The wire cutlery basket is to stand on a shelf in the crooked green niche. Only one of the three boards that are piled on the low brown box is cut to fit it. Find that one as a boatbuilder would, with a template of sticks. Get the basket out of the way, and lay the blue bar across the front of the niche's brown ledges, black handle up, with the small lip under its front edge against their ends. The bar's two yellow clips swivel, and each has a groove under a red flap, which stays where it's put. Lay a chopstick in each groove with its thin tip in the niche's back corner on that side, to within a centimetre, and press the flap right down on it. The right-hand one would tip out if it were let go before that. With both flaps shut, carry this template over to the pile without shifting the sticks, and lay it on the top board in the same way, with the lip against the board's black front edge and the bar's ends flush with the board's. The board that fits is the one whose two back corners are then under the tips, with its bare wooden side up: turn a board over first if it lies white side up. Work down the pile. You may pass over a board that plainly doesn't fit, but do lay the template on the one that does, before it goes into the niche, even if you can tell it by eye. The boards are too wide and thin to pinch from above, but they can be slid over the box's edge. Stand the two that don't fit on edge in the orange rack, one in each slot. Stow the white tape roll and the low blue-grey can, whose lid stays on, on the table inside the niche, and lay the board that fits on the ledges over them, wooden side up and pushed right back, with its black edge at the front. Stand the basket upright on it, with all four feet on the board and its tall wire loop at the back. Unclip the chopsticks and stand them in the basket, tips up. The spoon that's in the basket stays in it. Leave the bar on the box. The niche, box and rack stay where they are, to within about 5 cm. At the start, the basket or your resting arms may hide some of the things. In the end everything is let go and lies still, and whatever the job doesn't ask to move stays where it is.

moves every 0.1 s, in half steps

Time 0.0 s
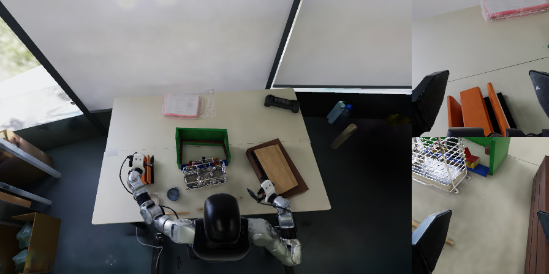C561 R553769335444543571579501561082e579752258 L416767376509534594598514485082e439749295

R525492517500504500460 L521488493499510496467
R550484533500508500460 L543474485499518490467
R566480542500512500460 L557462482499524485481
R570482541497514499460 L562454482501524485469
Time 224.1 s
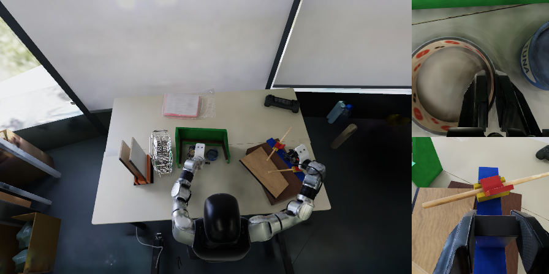C561 R592749367454549574584497554032e588732295 L489793383509580560599499486007e468747318

R501494502 L503504508
R501494502 L503510503
R500496500 L504512501
L503512497
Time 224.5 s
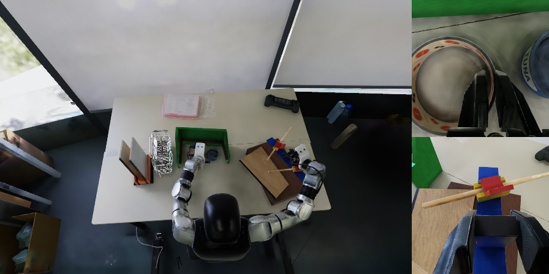C561 R592748367454549574584497554032e588732295 L489793385509578562599500486007e468747318

L502512493
L503512490
L503512490
L503514490
L503514490
L501512491
L503512490
L503512490
L503512490
L501514491494502502493
L503512490
L503512490
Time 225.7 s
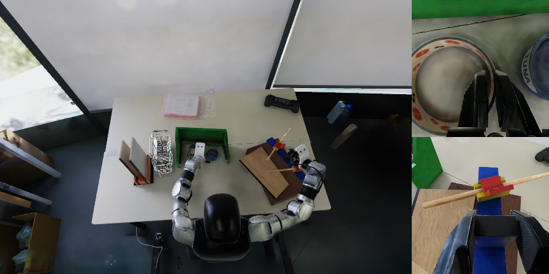C561 R592748367454549574584497554032e588731295 L489793386509578562599499486007e468747318

L503512490
L500514489495502504493
L502512489495502504514
L503512490494502502511
L503510490494502502507
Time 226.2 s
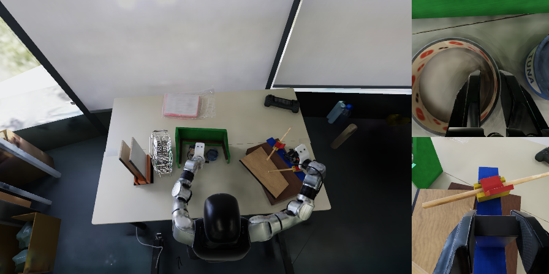C561 R592748367454549574584497554032e588731295 L488793386508577563599500487017e468747318

L507512489494504502500
L505510490494504502500
L507510489494504502500
L505478479494504502500
L504446469494504502500
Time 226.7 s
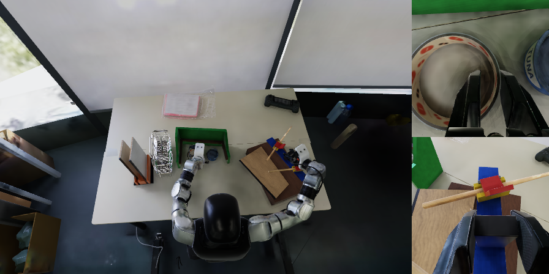C561 R592748367454549574584497554032e588731295 L488793383508580560599500487017e467748317

L511428466503508501500
L520414480515512501500
L531430485522520503500
L535444485527526503500
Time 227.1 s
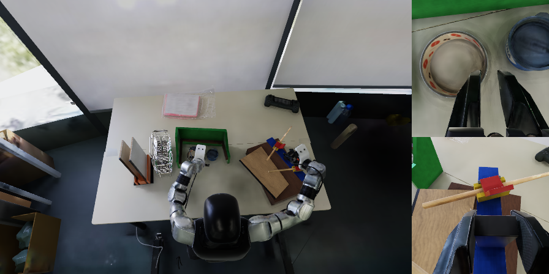C561 R592748367454549574584497554032e588731295 L490784377511577563598503480017e462751314

L540458488532530506500
L547464488536532506500
L547466489539532507506
L547468489539532507506
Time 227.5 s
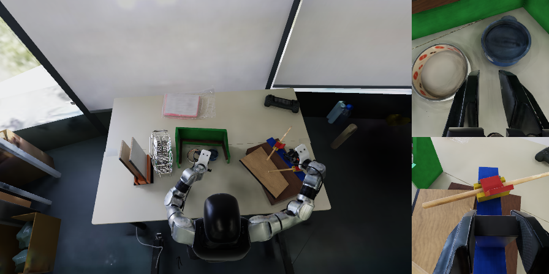C561 R592748367454549574584497554032e588731295 L496781374521566572593511464021e458754310

L547468489538534505505
L547470488538534505500
L546470486538534505500
L548470485538532505500
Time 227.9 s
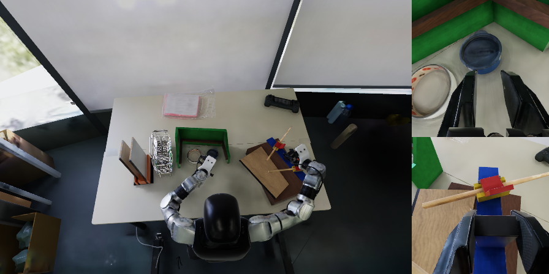C561 R592748367454549574584497554032e588731295 L503779370534552578583522449024e454756306

L546470486538532505500
L546472486538532505500
L545472484539532507505
L547474483539532507505
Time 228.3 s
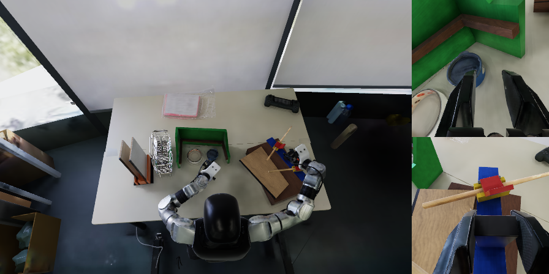C561 R592748367454549574584497554032e588731295 L510777367547538579572536440027e452756304

L546476481539532507500
L545478482537532508500
L543480483537530508500
L543482483538528510500
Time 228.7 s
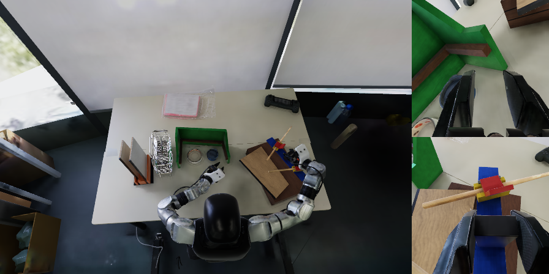C561 R592748367454549574584497554032e588731295 L517776363560526576558551437028e452756303

L545480482538528510500
L548482479538528510500
L548482479540528511500
L546486479540526511500
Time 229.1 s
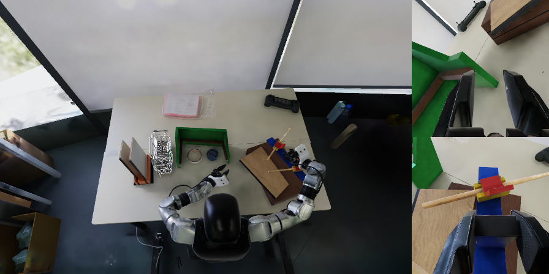C561 R592748367454549574584497554032e588731295 L524776358570516569544567440028e453756304

L546486479541526513500
L546488479539526514500
L546490479539524514500
L548494479539522514500
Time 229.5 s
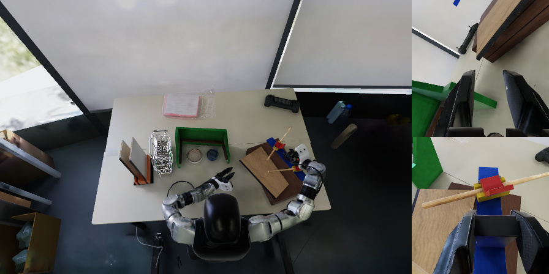C561 R592748367454549574584497554032e588731295 L532776354579508561529582451028e457756307

L548496479541522515500
L546498479542522517500
L545500478542520517500
L545500478540520516500
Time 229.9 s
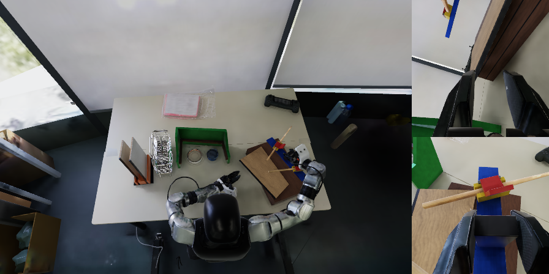C561 R592748367454549574584497554032e588731295 L540777349586504552515593468028e461757309

L529496487527512510500
L526496491527510510500
L528494490527512510500
L530494489527512510500
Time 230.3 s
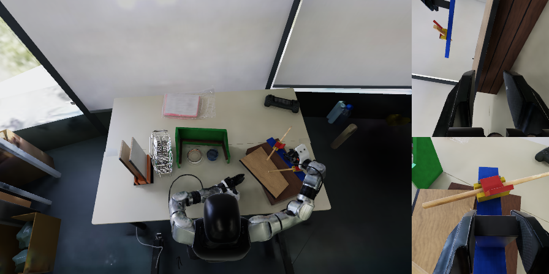C561 R592748367454549574584497554032e588731295 L545778346589503546507598480028e465757310

L518494496519508506500
L516492496517506505500
L516490498516506503500
L520490495518508504500
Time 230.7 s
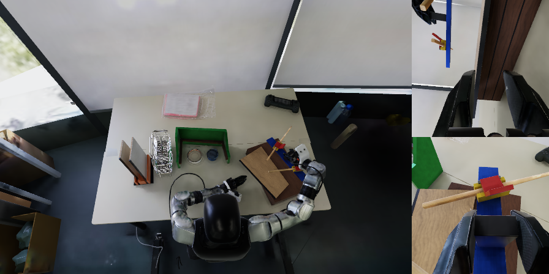C561 R592748367454549574584497554032e588731295 L547779345591503542503599488028e467756311

L518492496517508505500
L518492496517508505500
L518490496516508503500
L513490500513504502500
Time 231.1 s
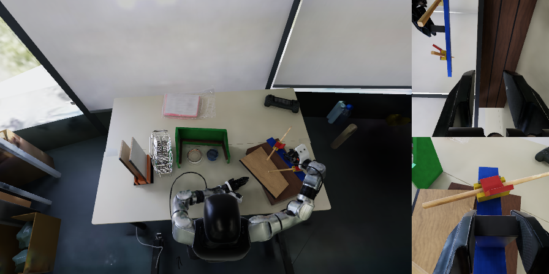C561 R592748367454549574584497554032e588731295 L550780343592503539499600494028e469756312

L508488504508502499500
L506486504506502498500
L506486504
L506486504
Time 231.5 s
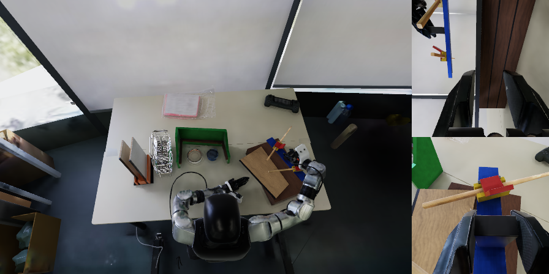C561 R592748367454549574584497554032e588731295 L550780344592503539499600496028e470756312

L505486502
L505486502
L507486502
L507486502
L505486502
L506486504
L505486502
L505486502
L515474514509502497500
L525462523513502495500
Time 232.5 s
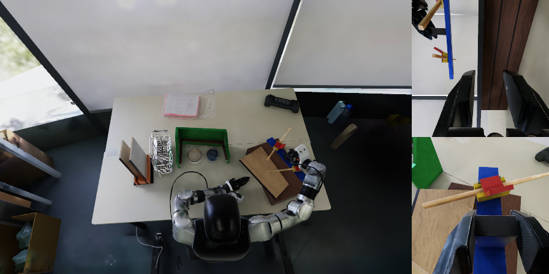C561 R592748367454549574584497554032e588731295 L551779344592502538499600497028e471756312

L534468528511500496500
L535478526508500497500
L533486522
L519486519
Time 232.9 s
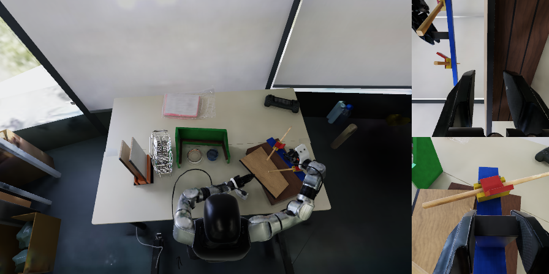C561 R592748367454549574584497554032e588731295 L557777347593501537499600501028e477755313

L514486516
L515486514
L520486514
L520486514
